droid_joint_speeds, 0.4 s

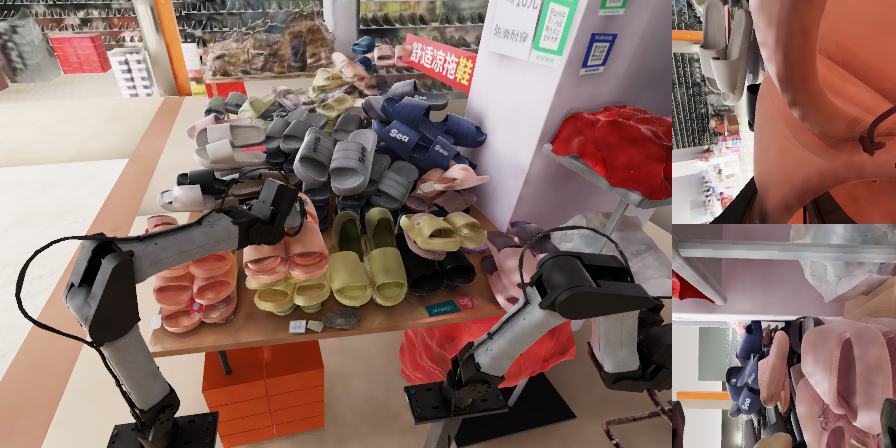R joints -104 109 42 66 -85 88, 80 -687 111, 94 -33 0, -1 -4 -100, 98. L joints -48 91 77 -24 -52 53, 379 92 220, 92 17 -37, -34 -17 -93, 22. Camera -367 6 711, 80 -11 -58, -14 -99 0

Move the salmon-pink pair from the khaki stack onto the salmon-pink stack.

[0.00, 0.00, 0.00, 0.00, 0.00, 0.00, 0.00, 0.04, -0.01, -0.01, 0.04, 0.12, 0.08, 0.77]
